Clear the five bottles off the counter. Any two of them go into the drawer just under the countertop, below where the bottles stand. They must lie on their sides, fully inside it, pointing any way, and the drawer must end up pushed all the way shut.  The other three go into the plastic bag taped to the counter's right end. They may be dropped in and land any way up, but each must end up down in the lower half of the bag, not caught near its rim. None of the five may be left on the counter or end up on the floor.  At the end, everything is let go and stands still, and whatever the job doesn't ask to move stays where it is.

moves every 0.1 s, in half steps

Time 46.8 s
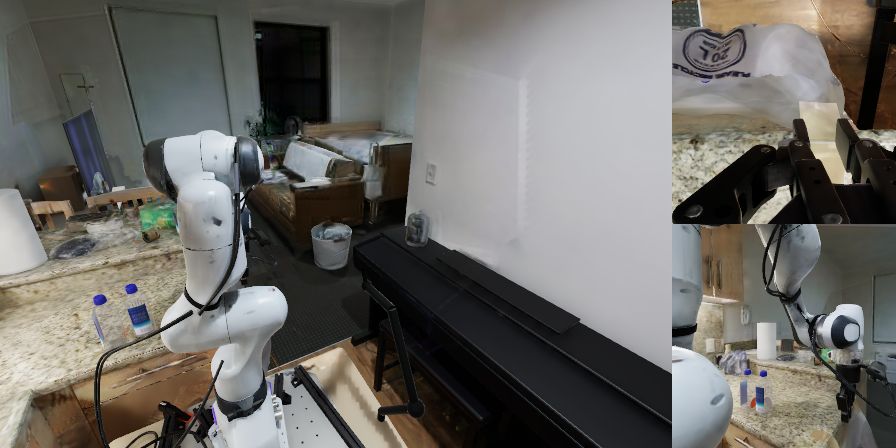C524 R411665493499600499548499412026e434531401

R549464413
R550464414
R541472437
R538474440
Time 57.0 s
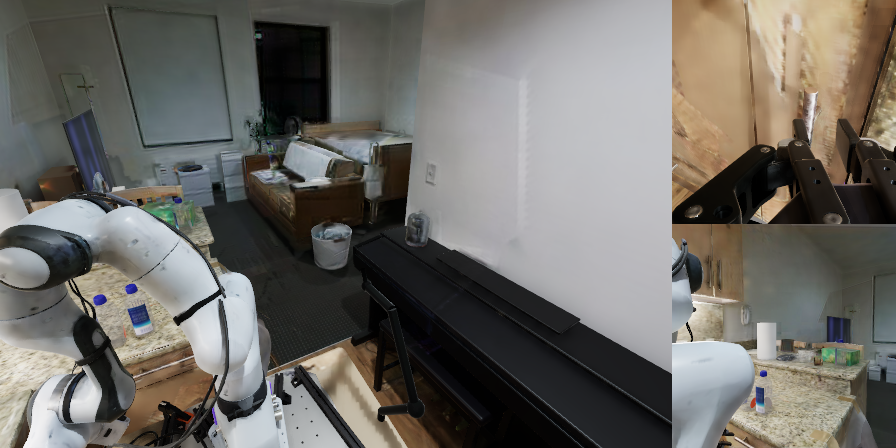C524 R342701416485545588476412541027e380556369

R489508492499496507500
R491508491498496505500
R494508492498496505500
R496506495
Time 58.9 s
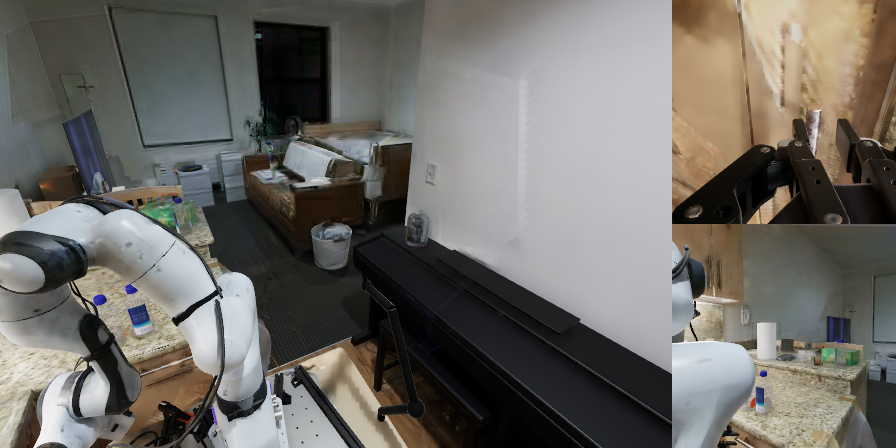C524 R339704421481544588478411540027e377559371

R496516515
R497516517
R497516517
R497514517
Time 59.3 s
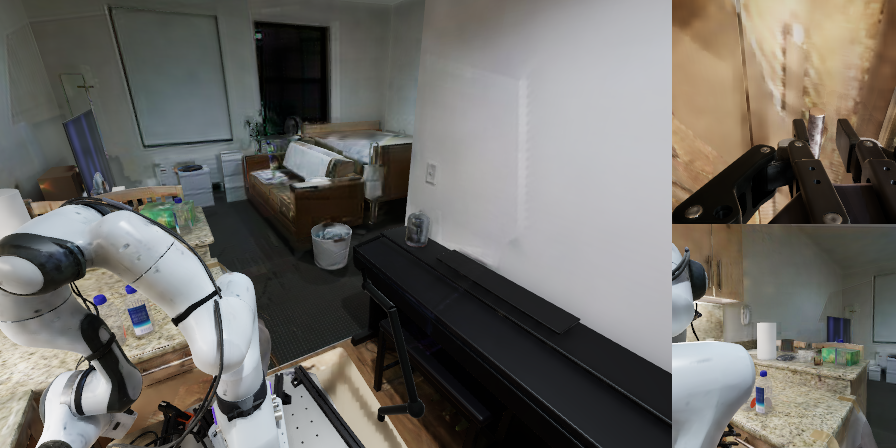C524 R339705422481544588478411540027e376560372

R498514514
R498512510
R499510507
R500508504
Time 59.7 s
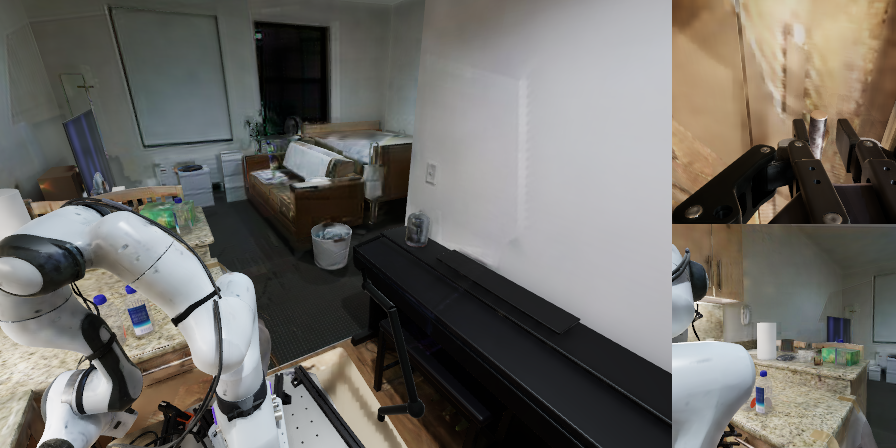C524 R339706424482544588478411540027e376560372

R500508504
R500506504
R500504504
hold
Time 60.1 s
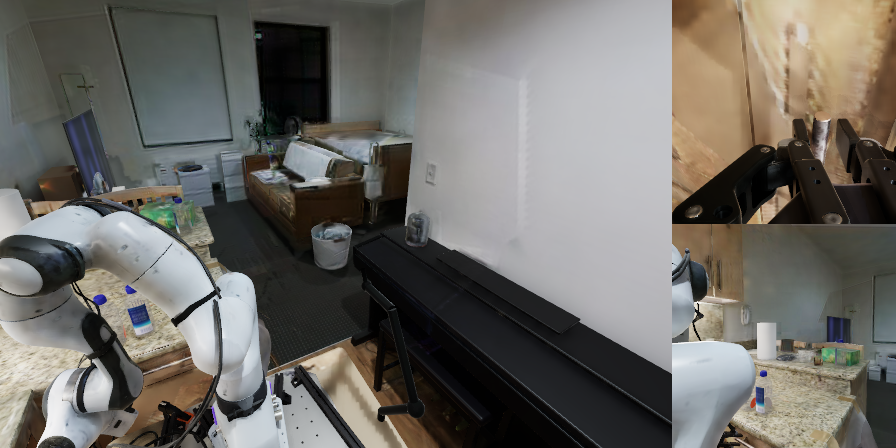C524 R339707424482545587478412541027e375560372

hold
hold
hold
R499500498500500500472
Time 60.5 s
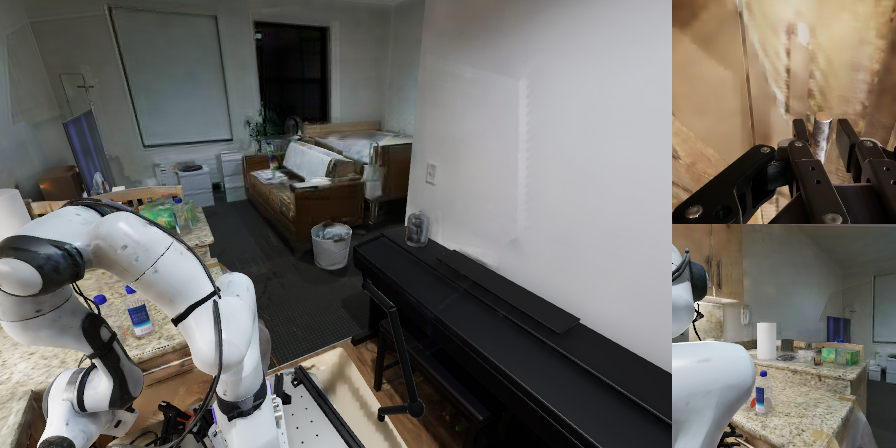C524 R339707424482545587478412541026e375560372

R499500498500500500472
R499500498500500500475
R500500500500500500485
R500500500500500500487
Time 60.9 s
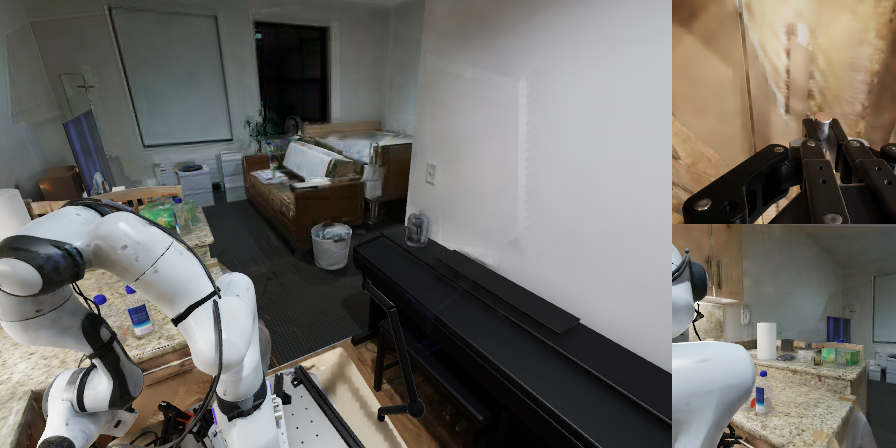C524 R339707424482546587478412541012e375560372

R500500500500500500487
R500500500500500500487
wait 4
R506500489494500496490
R512500479487500491490
R521502461475500485490
R531502443463500478490
R541502423456500477490
R550502408455500475490
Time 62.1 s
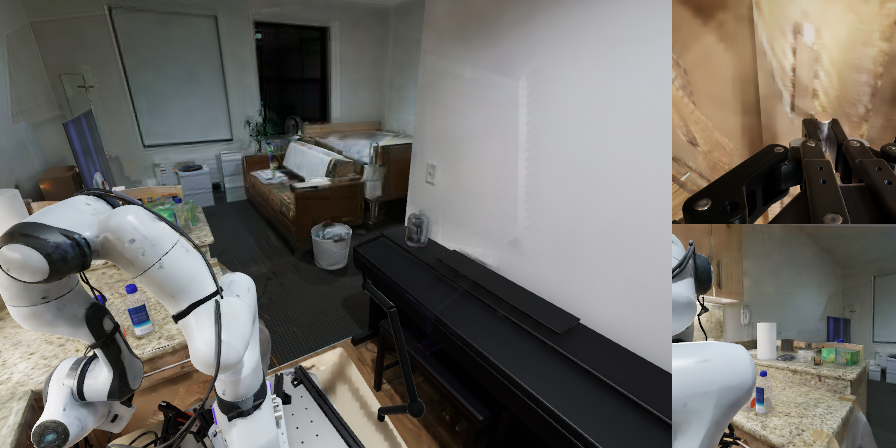C524 R340707421486557581472419552012e379555376

R554502399456498477490
R557502396458498478490
R557504396458498478490
R558504398458498478490
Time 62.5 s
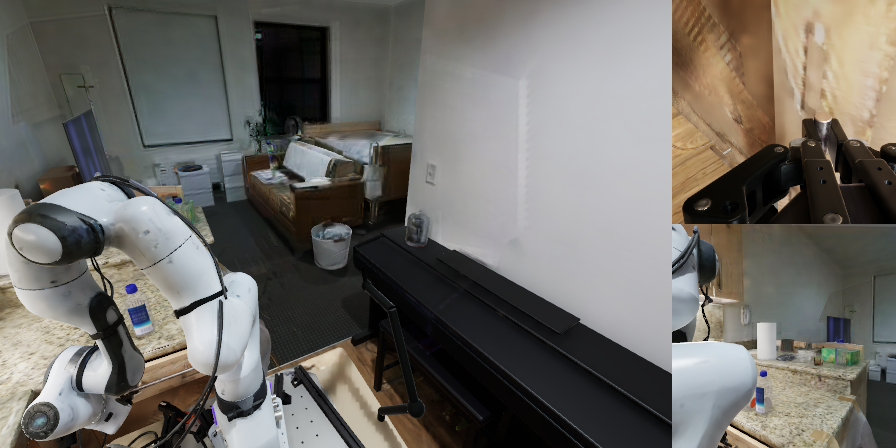C524 R345707413491569572466430563012e384550378

R556504398461498479490
R556504398461498479490
R557504400461498479490
R557504400462498480490
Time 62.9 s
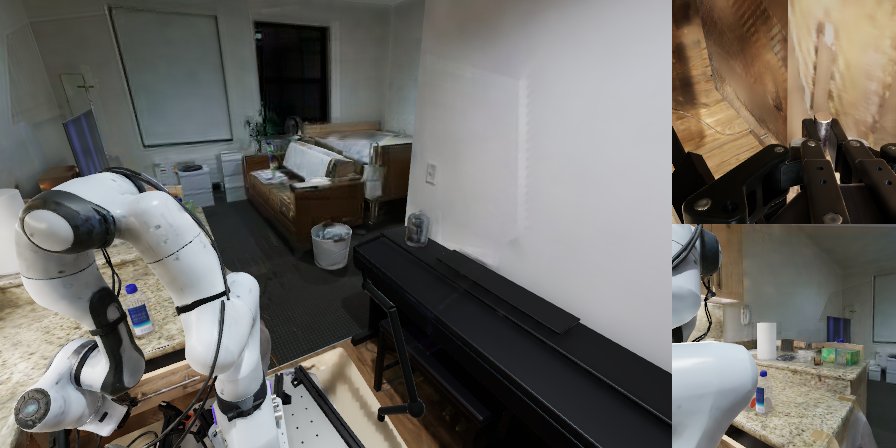C524 R351707401499581559460446574012e389545380

R547504421471498485490
R544504424473498486490
R540504430473498486490
R539504433476498487490
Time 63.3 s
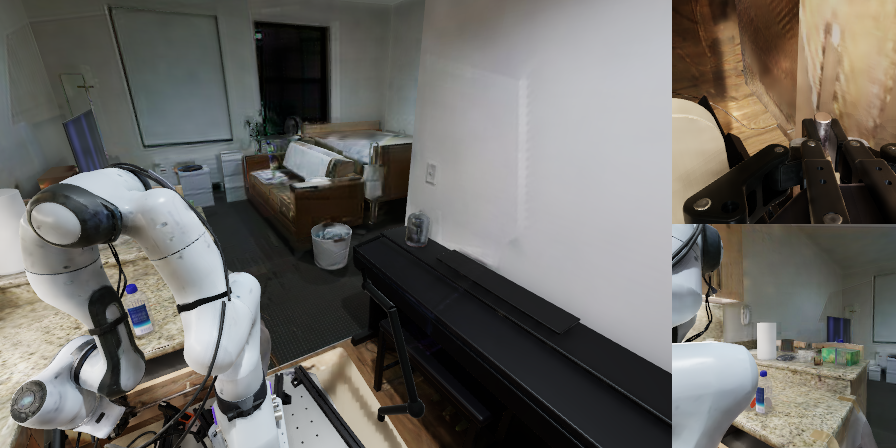C524 R355707394503586550458455579012e392543381

R536504436476498487490
R534504442480498490490
R532504445480498490490
R531504448482498491490
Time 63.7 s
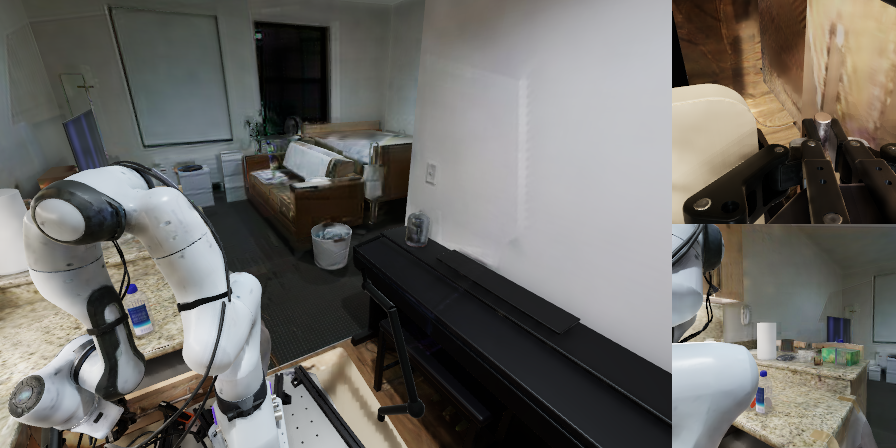C524 R357707390506589545456462581012e393543381

R527504454485498492490
R528504456485498492490
R528504456485498492490
R526504457485498492490
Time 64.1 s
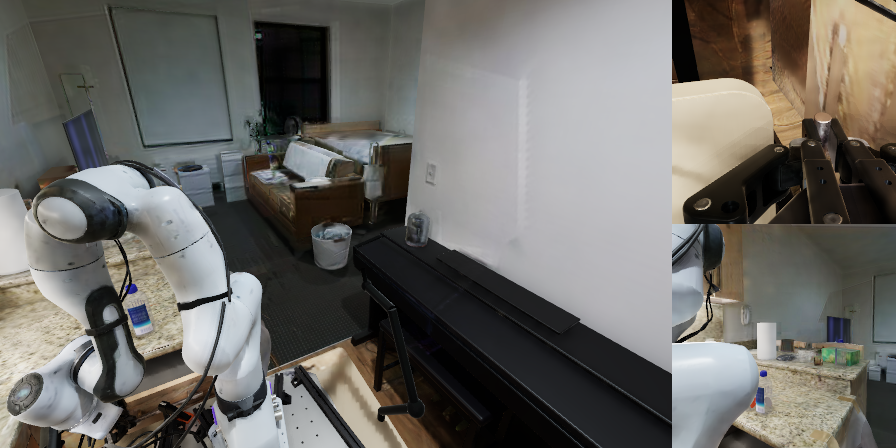C524 R358707387508590542455465583012e394542381

R526504461486498493490
R523504465489498494490
R520504468489498496490
R520504468491498495490
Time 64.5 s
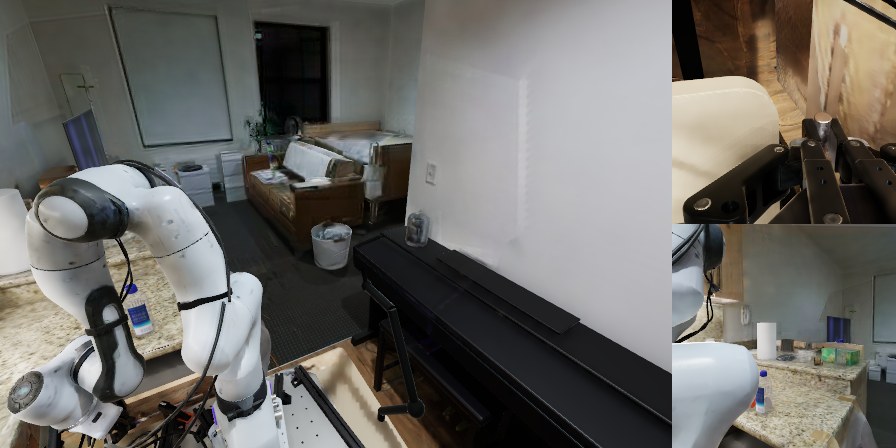C524 R359707387508591541455467583012e394542382

R520504468491498495490
R520504468491498495490
R520504468491498495490
R520504468491498495490
R513502481495500498490
R504500494500500500490
R504500494500500500514
R504500494500500500514
R504500494500500500514
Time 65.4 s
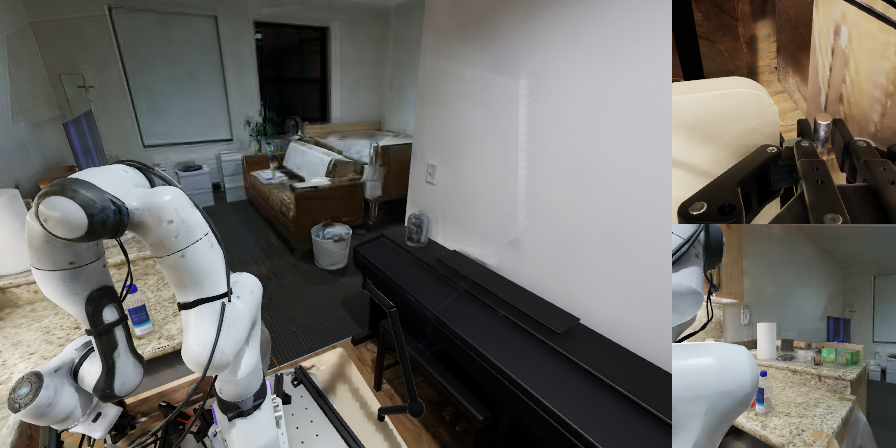C524 R359707387508591541455467583023e394542382

R504500494500500500506
R505500496
R505500496
R505500496
R505500497
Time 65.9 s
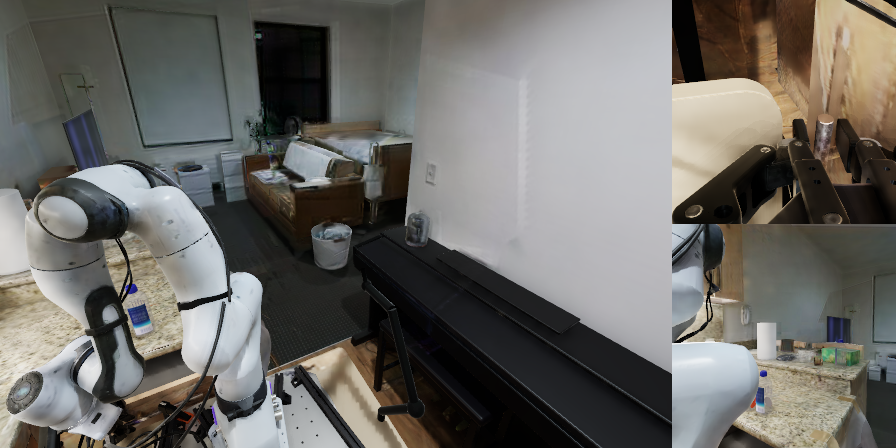C524 R359707386508591540455467583027e394542381

R506500499
R504500500
R505498502
R500460487502510499500
R495420471502518499500
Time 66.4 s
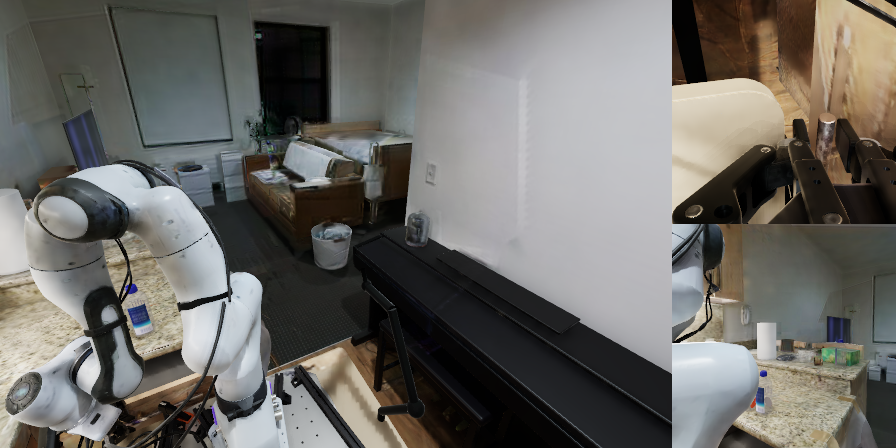C524 R359706385509591541458467584026e396541381

R490382465500528500500
R486356465500532500500
R489350494501536502500
R491354522503540501500
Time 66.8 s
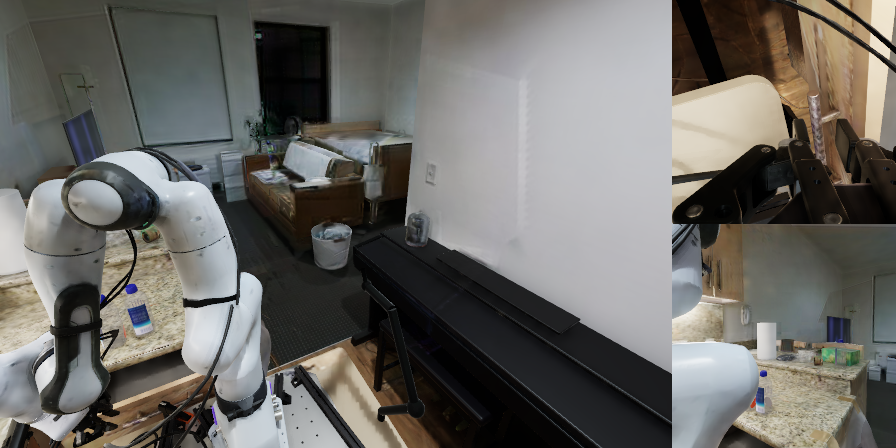C524 R356690379517591538475467591026e409534378

R494362538500544500539
R494368543499546498539
R489372538497546499536
R486372535497546499527
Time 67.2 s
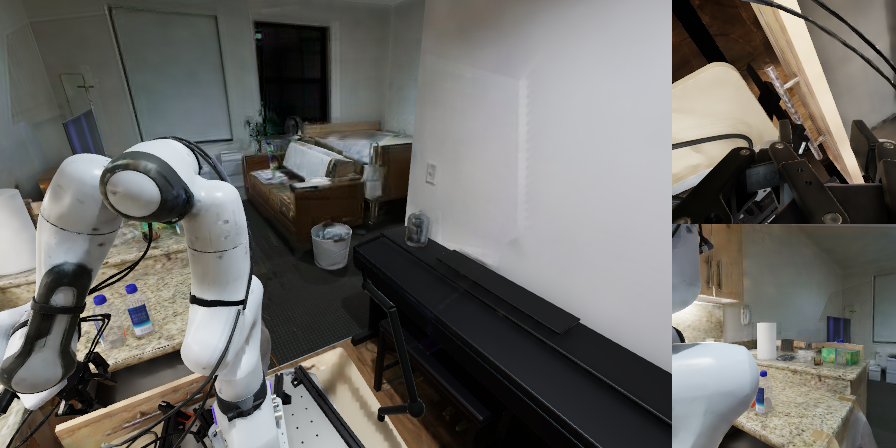C524 R355672384524591534498465594052e424530378

R484374532496546497518
R484374532495548498508
R483374530495548498500
R484376527495550498500
